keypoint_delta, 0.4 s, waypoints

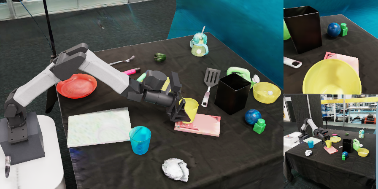R 177 762 862, 94 35 3, 3 1 -100, 66. Camera 805, 0 61 79, 100 0 0

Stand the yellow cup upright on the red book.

R503498499501500474499499522
